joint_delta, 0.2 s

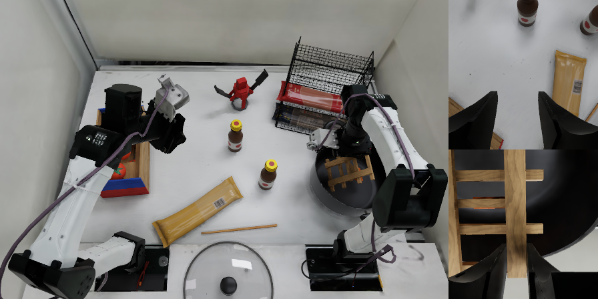R joints 0 91 78 -75 7 -90, 287 -362 142, 2 -13 -99, 100 -1 2, 18. L joints -18 64 78 -52 22 18, 264 161 293, 56 -59 -58, -73 -69 0, 40. Camera -155 46 951, 49 -1 -87, 0 -100 1

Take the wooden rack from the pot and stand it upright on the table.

R500496583405502498482 L500500500500500500499
